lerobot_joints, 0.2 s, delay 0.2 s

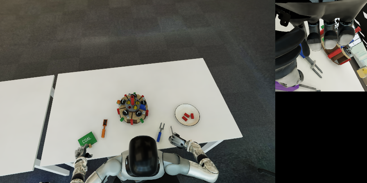R joints 38 -79 10 -11 -100 6 -52, 195 -222 60, 69 -1 -72, -15 -98 -13, 32, tips -13 -74 136, -14 -119 135, 2 -82 86, 16 -84 82, 28 -86 76. L joints 79 64 26 -23 0 2 9, 116 336 68, 23 -42 -88, 87 49 0, 54, tips 12 64 139, 10 132 135, 17 82 84, 30 83 78, 44 87 71. Camera -136 10 1121, 56 0 -83, -2 -100 -2
{"right_j1.pos": 37.9, "right_j2.pos": -78.8, "right_j3.pos": 9.8, "right_j4.pos": -11.2, "right_j5.pos": -100.3, "right_j6.pos": 6.1, "right_j7.pos": -52.1, "right_grip.pos": 42, "right_thumb_x.pos": -12.9, "right_thumb_y.pos": -74.2, "right_thumb_z.pos": 136.2, "right_index_x.pos": -13.9, "right_index_y.pos": -119.2, "right_index_z.pos": 134.7, "right_middle_x.pos": 1.6, "right_middle_y.pos": -82.4, "right_middle_z.pos": 85.7, "right_ring_x.pos": 15.6, "right_ring_y.pos": -84.0, "right_ring_z.pos": 81.7, "right_little_x.pos": 28.3, "right_little_y.pos": -86.4, "right_little_z.pos": 75.8, "left_j1.pos": 79.5, "left_j2.pos": 63.8, "left_j3.pos": 26.3, "left_j4.pos": -22.5, "left_j5.pos": -0.1, "left_j6.pos": 2.1, "left_j7.pos": 9.1, "left_grip.pos": 70, "left_thumb_x.pos": 12.2, "left_thumb_y.pos": 63.7, "left_thumb_z.pos": 138.7, "left_index_x.pos": 9.6, "left_index_y.pos": 131.8, "left_index_z.pos": 135.4, "left_middle_x.pos": 17.0, "left_middle_y.pos": 81.7, "left_middle_z.pos": 84.4, "left_ring_x.pos": 30.2, "left_ring_y.pos": 83.3, "left_ring_z.pos": 78.3, "left_little_x.pos": 43.8, "left_little_y.pos": 86.8, "left_little_z.pos": 71.1}

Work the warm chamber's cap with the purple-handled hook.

{"right_j1.pos": 30.2, "right_j2.pos": -83.6, "right_j3.pos": 19.8, "right_j4.pos": -6.4, "right_j5.pos": -102.5, "right_j6.pos": 5.3, "right_j7.pos": -55.9, "right_grip.pos": 44, "right_thumb_x.pos": -12.7, "right_thumb_y.pos": -75.1, "right_thumb_z.pos": 136.0, "right_index_x.pos": -13.9, "right_index_y.pos": -119.1, "right_index_z.pos": 134.7, "right_middle_x.pos": 1.6, "right_middle_y.pos": -82.4, "right_middle_z.pos": 85.9, "right_ring_x.pos": 15.6, "right_ring_y.pos": -84.0, "right_ring_z.pos": 81.6, "right_little_x.pos": 28.3, "right_little_y.pos": -86.4, "right_little_z.pos": 75.8, "left_j1.pos": 79.5, "left_j2.pos": 63.8, "left_j3.pos": 26.3, "left_j4.pos": -22.5, "left_j5.pos": -0.1, "left_j6.pos": 2.1, "left_j7.pos": 9.1, "left_grip.pos": 74, "left_thumb_x.pos": 12.5, "left_thumb_y.pos": 64.6, "left_thumb_z.pos": 138.6, "left_index_x.pos": 9.8, "left_index_y.pos": 131.3, "left_index_z.pos": 135.4, "left_middle_x.pos": 17.0, "left_middle_y.pos": 81.7, "left_middle_z.pos": 84.4, "left_ring_x.pos": 30.1, "left_ring_y.pos": 83.3, "left_ring_z.pos": 78.2, "left_little_x.pos": 43.8, "left_little_y.pos": 86.8, "left_little_z.pos": 71.1}
